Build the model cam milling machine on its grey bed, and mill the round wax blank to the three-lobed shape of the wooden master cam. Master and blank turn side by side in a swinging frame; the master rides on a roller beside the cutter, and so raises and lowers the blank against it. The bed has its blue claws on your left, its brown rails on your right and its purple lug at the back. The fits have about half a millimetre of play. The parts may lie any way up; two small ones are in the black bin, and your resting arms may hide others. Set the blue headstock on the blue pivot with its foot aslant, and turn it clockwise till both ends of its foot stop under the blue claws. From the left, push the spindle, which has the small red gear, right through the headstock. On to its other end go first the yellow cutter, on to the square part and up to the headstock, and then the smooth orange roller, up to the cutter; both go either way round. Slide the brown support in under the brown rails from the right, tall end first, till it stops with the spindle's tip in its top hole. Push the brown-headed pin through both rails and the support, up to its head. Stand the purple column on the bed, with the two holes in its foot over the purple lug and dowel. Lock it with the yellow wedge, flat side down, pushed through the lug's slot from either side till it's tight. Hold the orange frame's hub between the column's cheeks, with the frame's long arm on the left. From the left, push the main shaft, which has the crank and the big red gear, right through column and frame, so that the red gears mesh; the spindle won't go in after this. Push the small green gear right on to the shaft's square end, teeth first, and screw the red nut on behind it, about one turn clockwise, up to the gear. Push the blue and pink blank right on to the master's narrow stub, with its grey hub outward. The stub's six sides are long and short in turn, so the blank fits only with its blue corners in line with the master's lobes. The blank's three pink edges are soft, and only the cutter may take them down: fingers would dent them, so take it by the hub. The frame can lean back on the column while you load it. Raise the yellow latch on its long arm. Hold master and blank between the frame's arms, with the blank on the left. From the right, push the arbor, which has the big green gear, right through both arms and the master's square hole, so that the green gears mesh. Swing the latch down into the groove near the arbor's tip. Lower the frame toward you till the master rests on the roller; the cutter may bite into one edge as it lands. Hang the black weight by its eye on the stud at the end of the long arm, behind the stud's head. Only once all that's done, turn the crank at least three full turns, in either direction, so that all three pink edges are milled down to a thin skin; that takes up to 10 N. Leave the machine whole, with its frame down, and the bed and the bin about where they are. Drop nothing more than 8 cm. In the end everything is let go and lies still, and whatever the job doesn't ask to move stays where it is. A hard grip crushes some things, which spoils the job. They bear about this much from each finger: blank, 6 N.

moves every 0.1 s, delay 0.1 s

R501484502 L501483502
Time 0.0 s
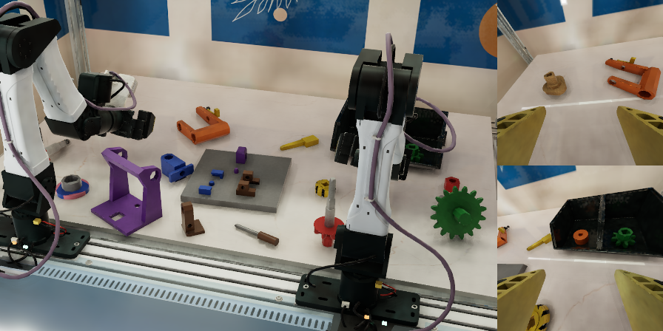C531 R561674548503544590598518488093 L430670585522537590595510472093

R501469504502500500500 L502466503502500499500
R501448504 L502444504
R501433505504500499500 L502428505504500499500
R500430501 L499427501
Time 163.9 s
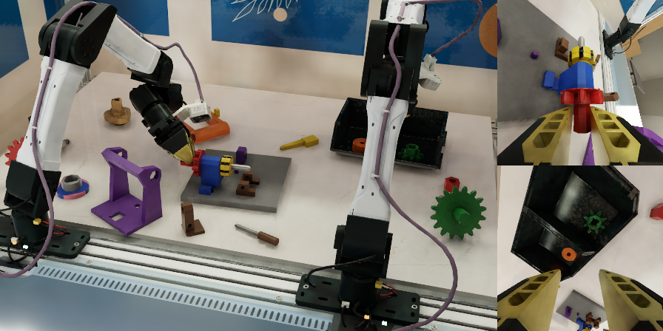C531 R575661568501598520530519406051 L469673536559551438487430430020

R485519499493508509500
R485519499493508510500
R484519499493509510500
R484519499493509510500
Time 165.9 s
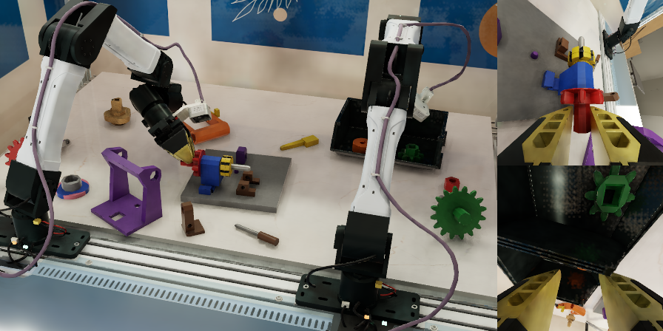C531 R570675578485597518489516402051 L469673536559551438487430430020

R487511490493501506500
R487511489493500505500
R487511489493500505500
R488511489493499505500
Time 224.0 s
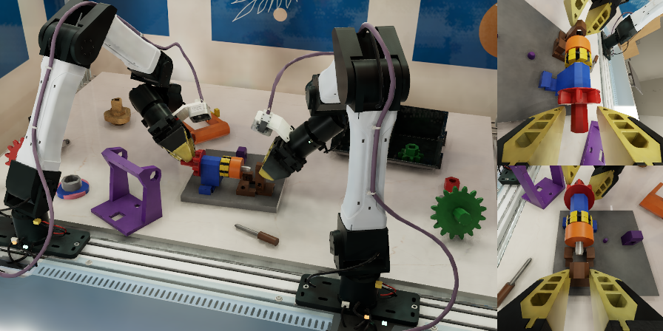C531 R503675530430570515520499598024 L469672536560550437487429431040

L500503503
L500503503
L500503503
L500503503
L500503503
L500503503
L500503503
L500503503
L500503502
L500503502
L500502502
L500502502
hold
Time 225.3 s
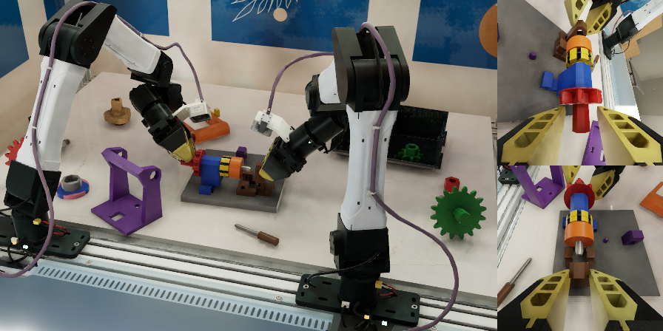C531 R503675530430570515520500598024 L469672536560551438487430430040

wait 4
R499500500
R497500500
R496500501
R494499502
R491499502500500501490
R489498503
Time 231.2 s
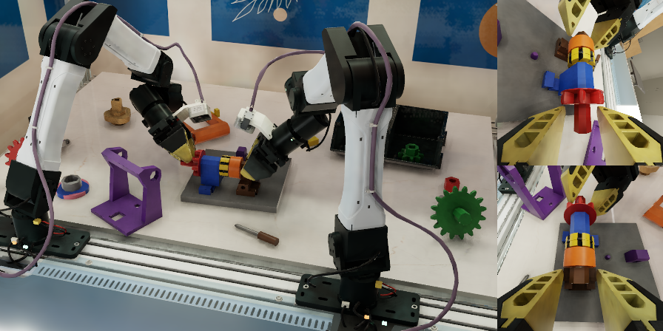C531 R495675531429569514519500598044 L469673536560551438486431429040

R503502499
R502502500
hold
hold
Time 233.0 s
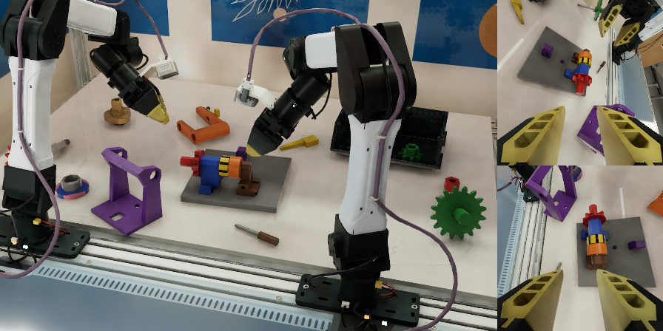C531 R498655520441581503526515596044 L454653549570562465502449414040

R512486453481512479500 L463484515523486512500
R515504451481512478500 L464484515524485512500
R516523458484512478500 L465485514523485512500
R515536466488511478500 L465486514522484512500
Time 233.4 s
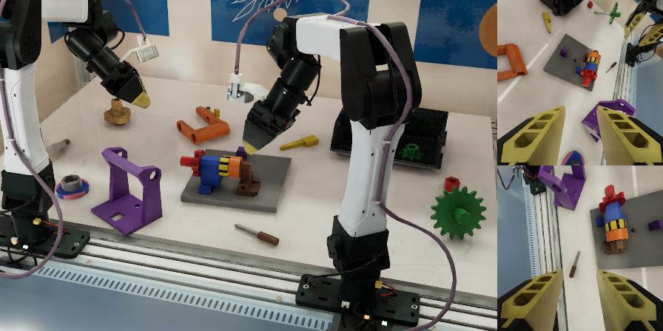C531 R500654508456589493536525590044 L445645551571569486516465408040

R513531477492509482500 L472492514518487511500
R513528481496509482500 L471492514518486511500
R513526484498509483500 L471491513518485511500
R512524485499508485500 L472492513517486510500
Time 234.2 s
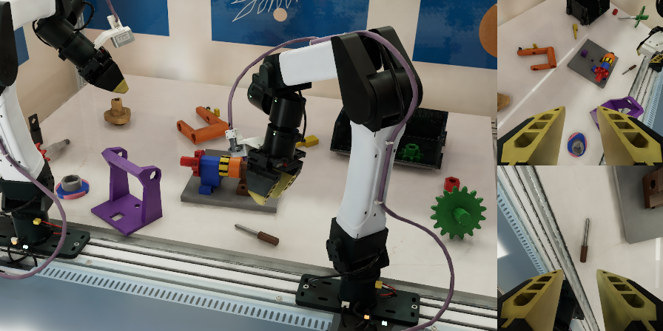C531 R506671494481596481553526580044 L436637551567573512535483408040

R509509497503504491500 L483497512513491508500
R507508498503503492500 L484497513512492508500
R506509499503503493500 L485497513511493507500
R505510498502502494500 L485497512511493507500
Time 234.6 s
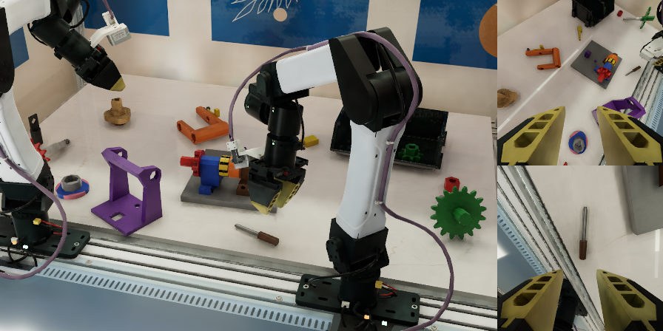C531 R508674492487597481558523578044 L434636551566573517539486409040

R505510498502502494500 L486496511512493507500
R505510498501502494500 L487495510512493507500
R505511498501502494500 L486496511512493507500
R505510499501501494500 L487497512511493507500
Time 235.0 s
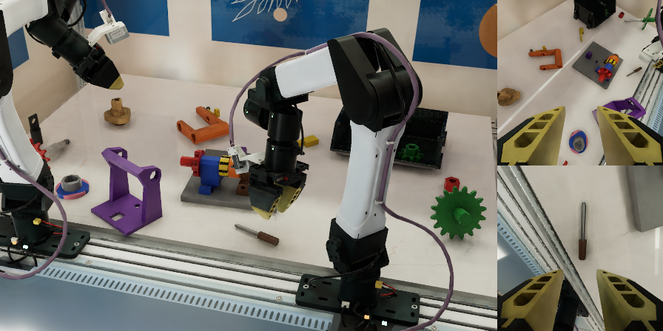C531 R509676491489597481560522577044 L434634550566572520540489409040

R504509499501501494500 L487499513511494507500
R503507500501501495500 L487500513510494507500
R503506499501500495500 L487500513510494507500
R504506499501500495500 L487499513510494507500
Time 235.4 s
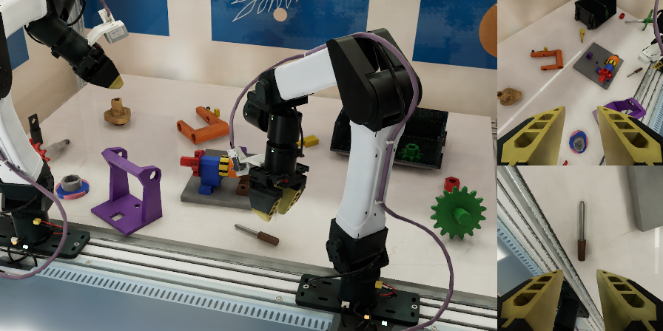C531 R509677492489598481560522577044 L434634551566572521541489409040

R504506499500500495500 L489499512509495507500
R504505499500500496500 L491500510507496506500
R503503500 L494502508504497504500
L496502504502498503500
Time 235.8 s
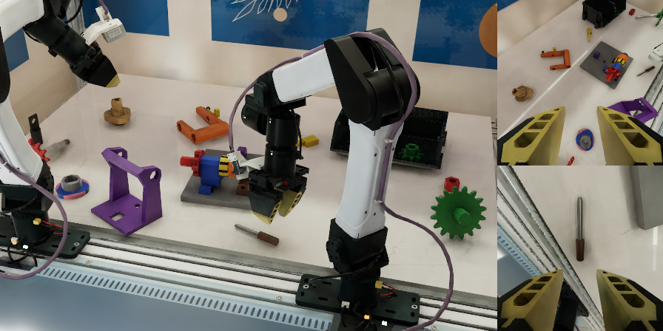C531 R510678491493598481561519577044 L431634553562573530545499411040

L498501502
hold
hold
hold
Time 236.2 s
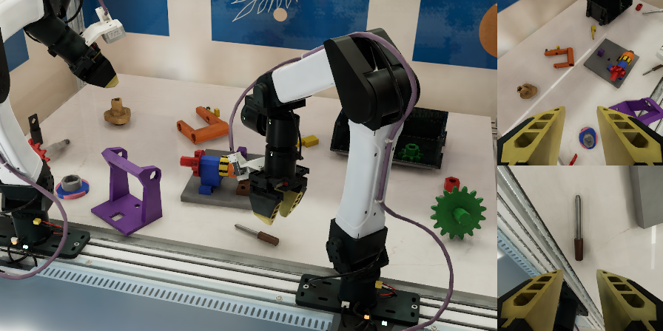C531 R510678491494598481561519577044 L430634554560574531546500411040

hold
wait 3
R499499500500500500480
R499499500500500500480
R499499500500500500489
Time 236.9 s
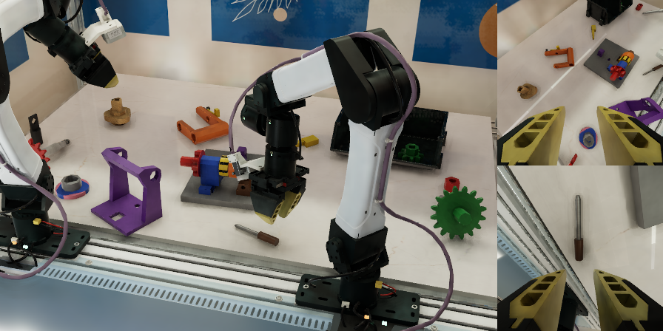C531 R510678491494598481561519577030 L430634554560574531546501411040

R500499500
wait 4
R499504499
R498508499
R498513498
R497517498
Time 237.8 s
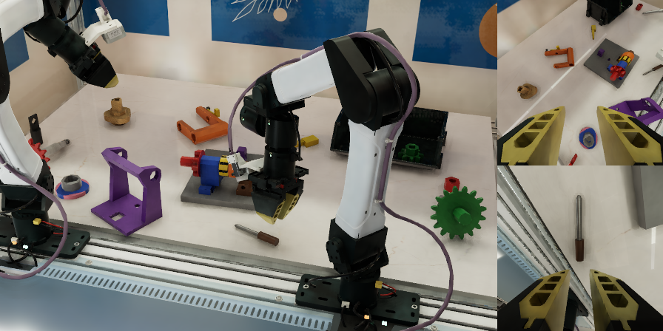C531 R510680491494598481561519577025 L430634554560574531546501411040

R497517499499499500500
R496517500
R496512501
R497508500
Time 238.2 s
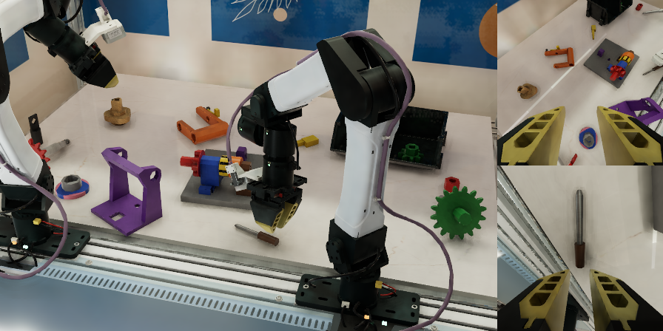C531 R509684490495598480561519577025 L430634554560574531546501411040

R498505501
R499505500
R499505499
R499505499
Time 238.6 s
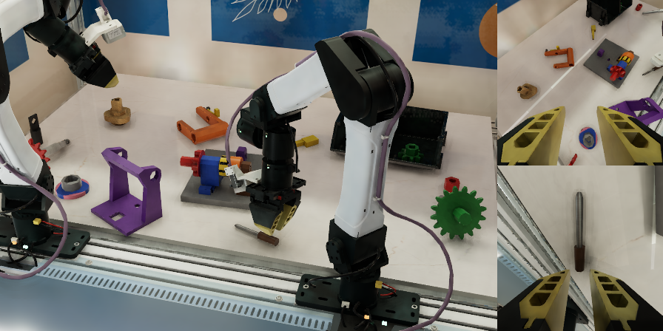C531 R509685490495598481560519578025 L430634554560574531546500411040

R499505499
R499505499
R499505498
R499505498
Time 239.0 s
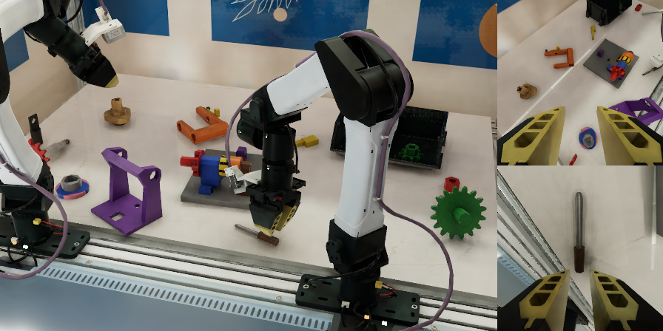C531 R509685490494598481560519578025 L430634554560574531546500411040

R499507498
R499507498
R499507499
R498507499
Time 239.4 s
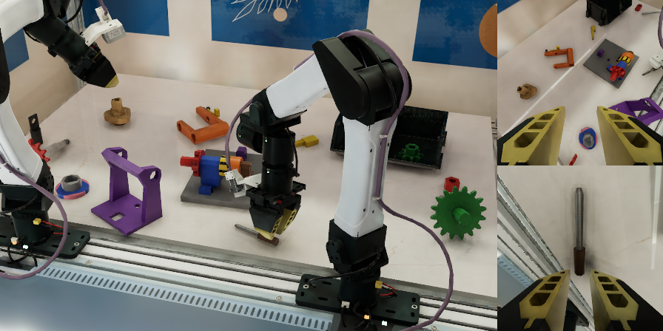C531 R509687490495598480560519577025 L430634554560574531546500411040

R498507499
R498506499
R498505500
R498504500
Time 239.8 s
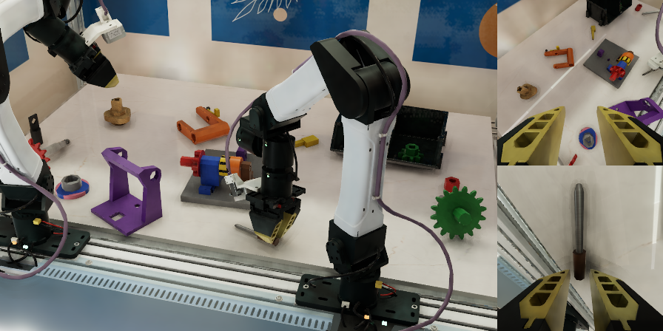C531 R509689489495598480560519578025 L430634554560574531546500411040

R498503500
R499502499
hold
hold
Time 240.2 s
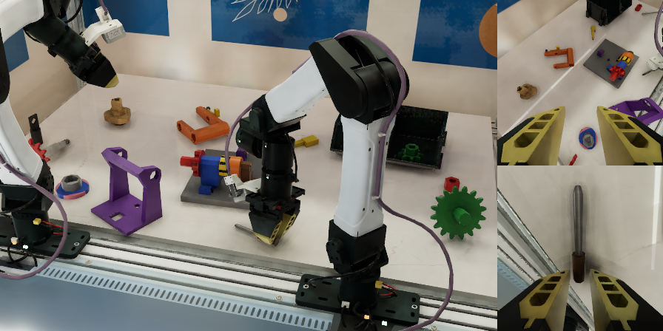C531 R509689490495598481560519578025 L430634554560574531546500411040

hold
hold
R499499500500500500475
R500498501500500500475
R500498501500500500486
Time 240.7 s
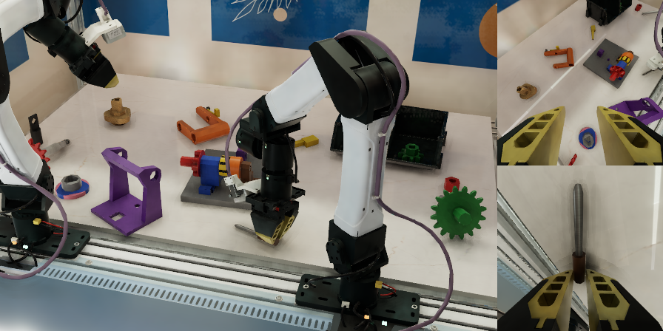C531 R509689489495598481560519578015 L430634554560574531546500411040

R500498502500500500486
R499485503501500501486
R498472504
R499469502
R500469500500500500490
R503477497
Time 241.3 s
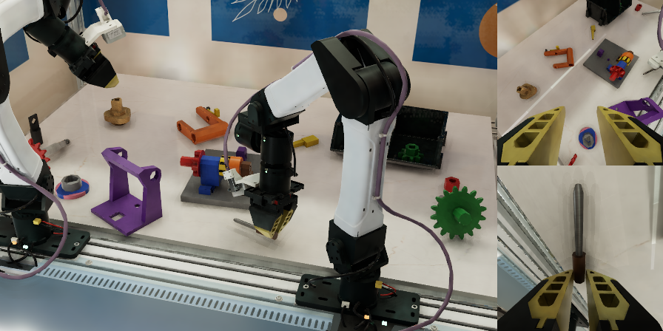C531 R508685490494598481560518578015 L430634554560574531546500411040

R503483497
R502486498
R500486501
R499487502
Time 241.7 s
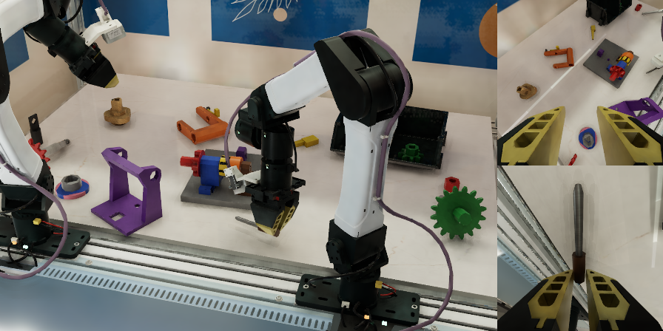C531 R509684489496598478561519577015 L430634554560574531546500411040

R499487503
R499489502
R500493501
R501497499
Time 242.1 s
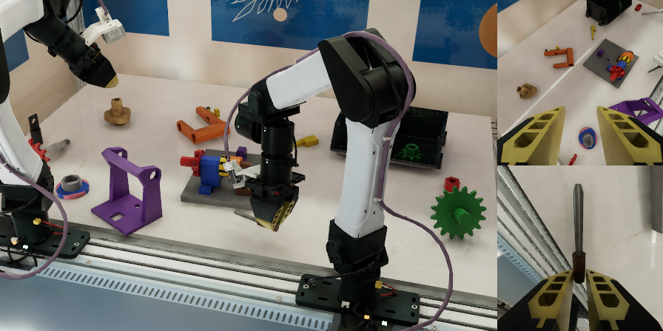C531 R509681490495598480560519577015 L430634554560574531546500411040

hold
hold
hold
hold
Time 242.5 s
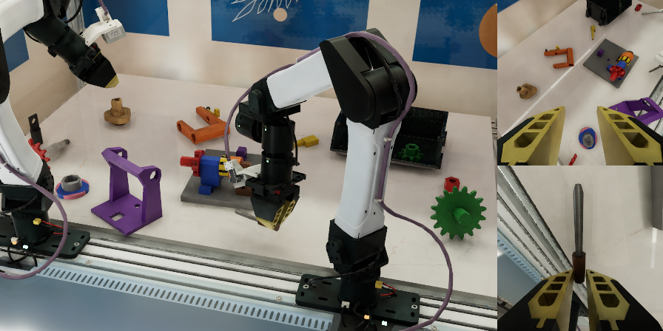C531 R509681489495598480560519577015 L430634554560574531546500411040

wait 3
R496503502502503502490
R493506502503507504490
R491506502503510505490
R489507500502513506490
R488506500502516506490
R486506502502518507490
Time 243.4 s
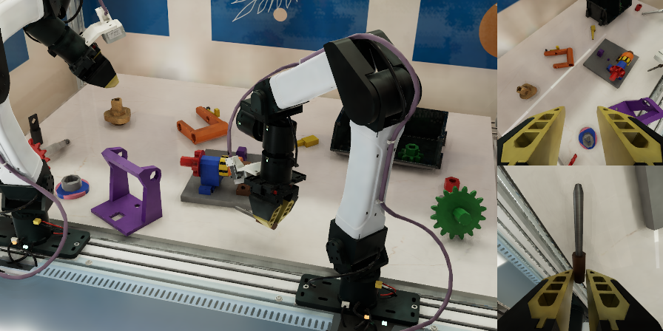C531 R507681490490598484568518571015 L430634554560574531546500411040

R484504504503520508490
R482504505503522508490
R481503506503523509490
R480503506503524510490
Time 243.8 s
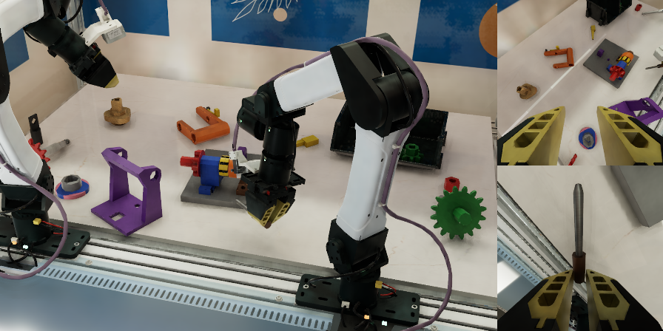C531 R504680491482598490579520557015 L430634554560574531546500411040

R480504507502525511490
R479504508502525512490
R478505508501524513490
R478506509501524514490
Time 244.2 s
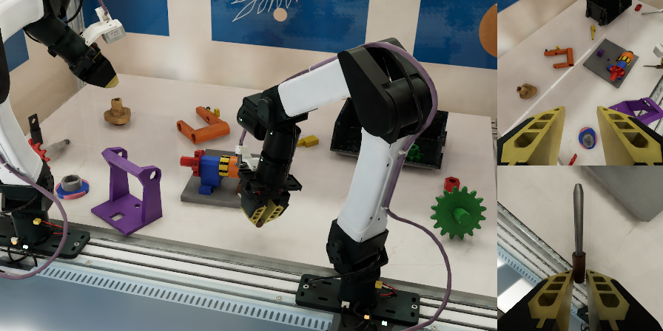C531 R500680492475597496588525540015 L430634554560574531546500411040

R477506509501524514490
R477506510500524515490
R477506511500523516490
R477506512500523517490
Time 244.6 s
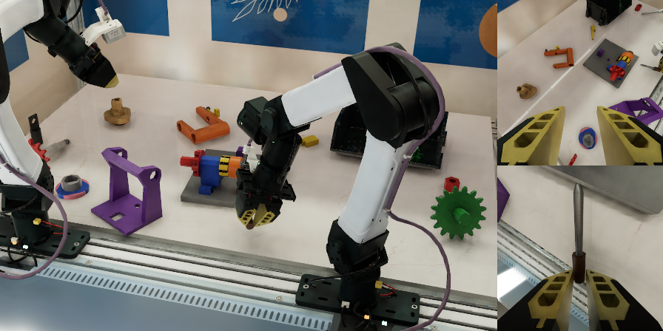C531 R496682494466594502592533519015 L430634554560574531546500411040

R478505512500522517490
R478504512500521518490
R478501511500519517490
R479499510500518516490
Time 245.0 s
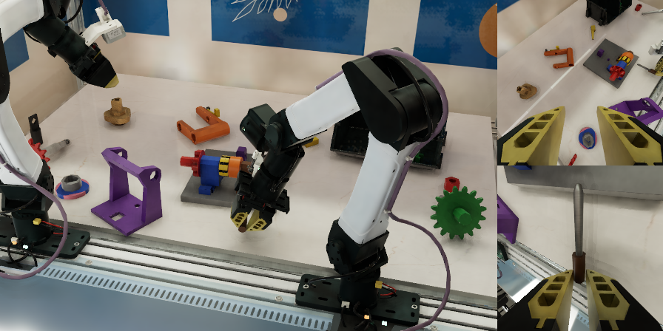C531 R493685495456589509589545495015 L430634554560574531546500411040

R482496512501513513490
R486495514502509511490
R489495515503506508490
R492497515503504507490
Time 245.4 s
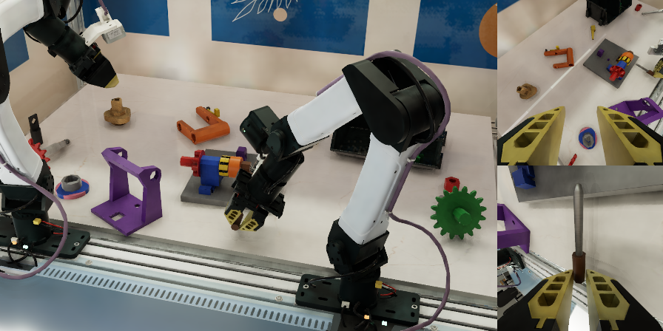C531 R490684497451586513585551485015 L430634554560574531546500411040

R493497516503504506490
R494498515503503505490
R494498513503502505490
R493499512502501504490
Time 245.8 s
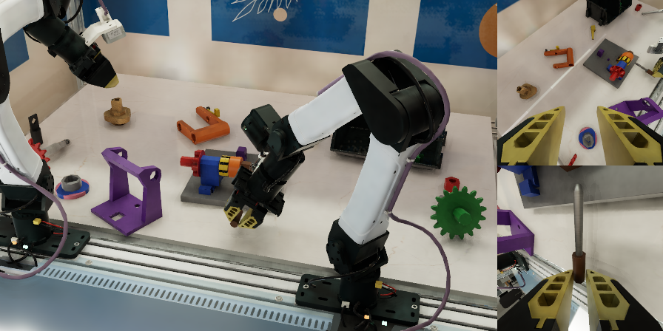C531 R490683498450585515584552483015 L430634554560574531546500411040

R493499512503501504490
R493499511503501504490
R493498511503501504490
R493498510503501504490
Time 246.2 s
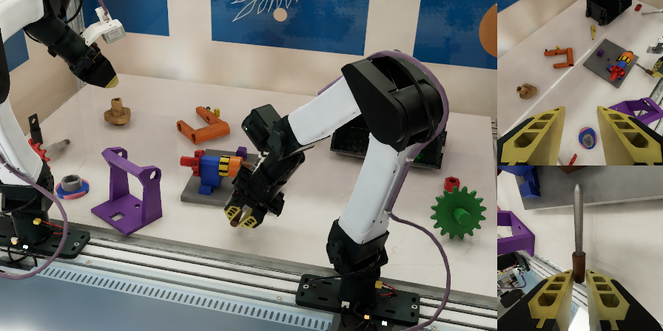C531 R490683499450585515583552483015 L430634554560574531546500411040

R494498508502501503490
R496498506
R498498503
R499498502
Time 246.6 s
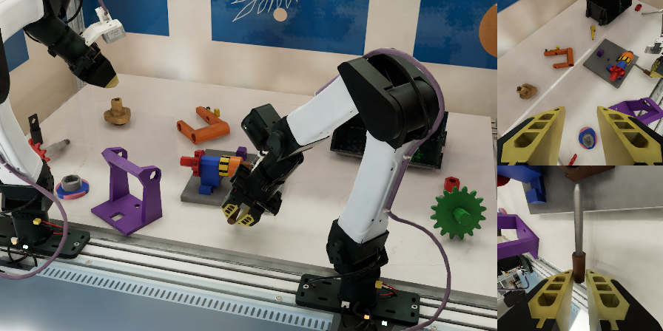C531 R488683501447583517582555483015 L430634554560574531546500411040

hold
hold
hold
hold
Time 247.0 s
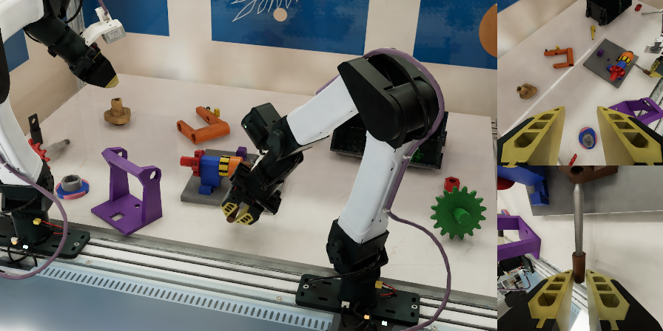C531 R488683502447583517581556483015 L430634554560574531546500411040

hold
R501500502
R501499504499499501490
R501499504
R501501501
R501502498
R502503498
